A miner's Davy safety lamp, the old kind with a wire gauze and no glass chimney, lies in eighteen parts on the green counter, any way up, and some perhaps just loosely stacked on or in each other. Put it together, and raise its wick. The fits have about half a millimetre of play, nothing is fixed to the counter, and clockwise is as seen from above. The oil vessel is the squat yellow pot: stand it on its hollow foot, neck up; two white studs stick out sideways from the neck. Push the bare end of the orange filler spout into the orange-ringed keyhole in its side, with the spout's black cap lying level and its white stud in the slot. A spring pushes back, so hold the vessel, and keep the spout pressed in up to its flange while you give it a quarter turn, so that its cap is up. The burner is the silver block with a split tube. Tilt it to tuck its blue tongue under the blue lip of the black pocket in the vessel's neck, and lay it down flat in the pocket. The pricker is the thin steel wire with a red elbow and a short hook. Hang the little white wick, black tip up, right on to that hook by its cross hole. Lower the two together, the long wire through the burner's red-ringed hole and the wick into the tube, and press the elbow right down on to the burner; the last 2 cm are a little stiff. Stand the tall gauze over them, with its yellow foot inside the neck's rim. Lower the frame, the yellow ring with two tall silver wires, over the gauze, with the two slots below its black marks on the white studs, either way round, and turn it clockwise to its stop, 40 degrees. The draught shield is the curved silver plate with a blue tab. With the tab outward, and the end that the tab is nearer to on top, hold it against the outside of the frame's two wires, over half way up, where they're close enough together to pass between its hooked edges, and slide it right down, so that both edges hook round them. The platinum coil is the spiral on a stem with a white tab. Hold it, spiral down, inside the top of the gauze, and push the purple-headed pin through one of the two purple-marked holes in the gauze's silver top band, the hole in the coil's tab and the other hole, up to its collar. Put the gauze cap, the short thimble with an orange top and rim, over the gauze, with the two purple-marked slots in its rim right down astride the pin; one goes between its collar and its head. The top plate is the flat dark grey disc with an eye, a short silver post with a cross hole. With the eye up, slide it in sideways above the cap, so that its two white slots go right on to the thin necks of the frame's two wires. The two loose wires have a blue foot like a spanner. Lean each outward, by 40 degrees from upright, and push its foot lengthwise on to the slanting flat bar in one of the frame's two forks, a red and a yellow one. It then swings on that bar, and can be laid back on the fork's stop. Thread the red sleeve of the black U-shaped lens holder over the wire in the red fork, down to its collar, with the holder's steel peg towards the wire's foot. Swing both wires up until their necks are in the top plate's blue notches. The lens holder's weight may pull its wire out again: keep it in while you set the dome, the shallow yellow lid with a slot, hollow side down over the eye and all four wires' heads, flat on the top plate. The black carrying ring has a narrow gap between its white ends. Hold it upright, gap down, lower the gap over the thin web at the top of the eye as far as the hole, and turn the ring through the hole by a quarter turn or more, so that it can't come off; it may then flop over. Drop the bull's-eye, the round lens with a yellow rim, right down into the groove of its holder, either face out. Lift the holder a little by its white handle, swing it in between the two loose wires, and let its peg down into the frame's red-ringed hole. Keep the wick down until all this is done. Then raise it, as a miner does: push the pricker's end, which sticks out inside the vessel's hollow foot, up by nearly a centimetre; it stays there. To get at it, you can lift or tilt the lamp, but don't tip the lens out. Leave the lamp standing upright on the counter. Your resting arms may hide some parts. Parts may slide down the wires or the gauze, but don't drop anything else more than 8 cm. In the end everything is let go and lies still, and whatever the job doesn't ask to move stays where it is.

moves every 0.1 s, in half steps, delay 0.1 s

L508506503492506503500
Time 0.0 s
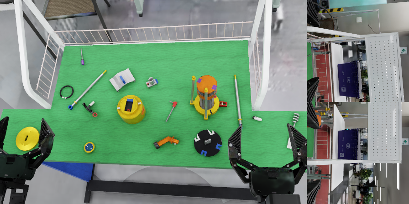C565 R536663307506498600600498494095e533644159 L395661321508496600599508492094e367650175

L519514508484512505500
L527516512479520510500e440490527
L531518513475524510500e433492538
L535518513475524512500
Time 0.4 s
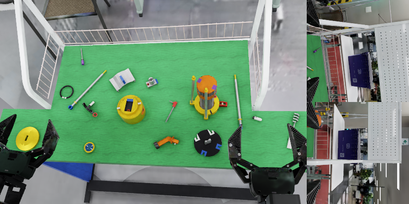C565 R536663307506498600600498494095e533644159 L400667323521514597597511477094e360650179

L537520513475524514500
L539522513477526514500
L539522515479526514500
L541530515477524514500
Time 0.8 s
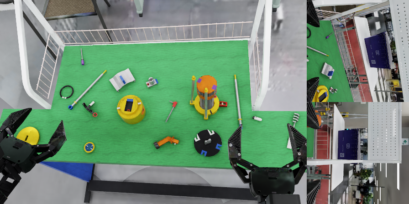C565 R536663307506498600600498494095e533644159 L409675326537537585588514455094e350652194

L545530514479526514500
L549532512479528514500
L547538512479526516500
L549538512481528516500
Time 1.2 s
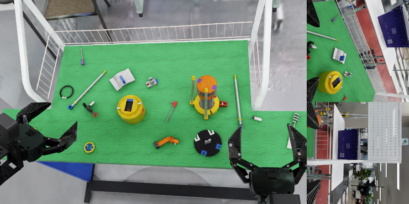C565 R536663307506498600600498494095e533644159 L418681327547552571578514439094e346654212

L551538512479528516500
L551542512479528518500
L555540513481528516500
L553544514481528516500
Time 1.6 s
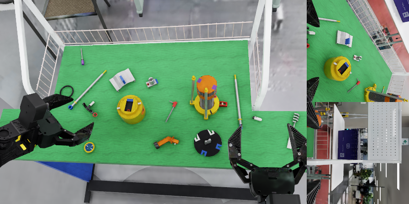C565 R536663307506498600600498494095e533644159 L430690329553567552562511422094e346653234

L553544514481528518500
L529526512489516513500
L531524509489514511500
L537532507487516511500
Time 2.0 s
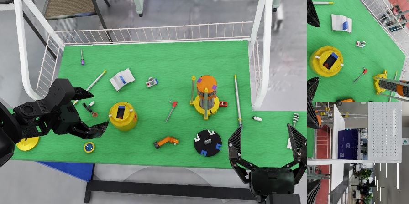C565 R536663307506498600600498494095e533644159 L438697330552578535548507413094e350649252

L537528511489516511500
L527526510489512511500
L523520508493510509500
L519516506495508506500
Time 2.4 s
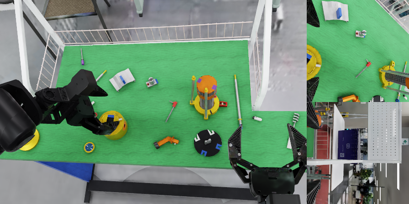C565 R536663307506498600600498494095e533644159 L445702332550583524539504408094e356646263

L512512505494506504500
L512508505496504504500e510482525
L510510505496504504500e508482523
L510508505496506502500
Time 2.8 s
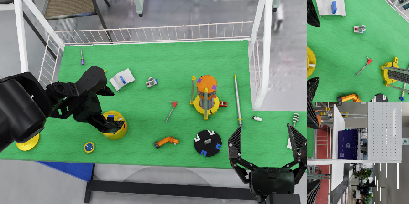C565 R536663307506498600600498494095e533644159 L448705332548586519534501406094e360644269

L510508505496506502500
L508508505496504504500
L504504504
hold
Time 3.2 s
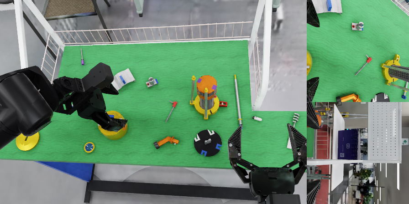C565 R536663307506498600600498494095e533643159 L450706333547587516532500405094e361642271

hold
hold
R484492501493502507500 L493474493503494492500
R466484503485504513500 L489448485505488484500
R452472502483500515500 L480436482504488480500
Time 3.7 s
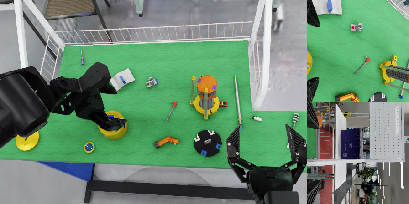C565 R532662308507506600600505492095e534642159 L448699331552583520537499407094e357644266

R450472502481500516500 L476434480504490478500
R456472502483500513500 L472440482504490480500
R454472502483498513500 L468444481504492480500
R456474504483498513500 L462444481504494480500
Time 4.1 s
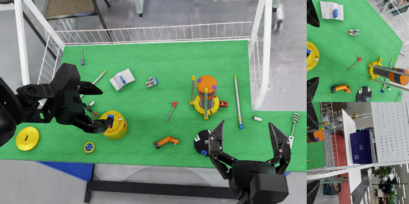C565 R524659308506521598599514491095e536642160 L443688328562575525542495409094e348645257

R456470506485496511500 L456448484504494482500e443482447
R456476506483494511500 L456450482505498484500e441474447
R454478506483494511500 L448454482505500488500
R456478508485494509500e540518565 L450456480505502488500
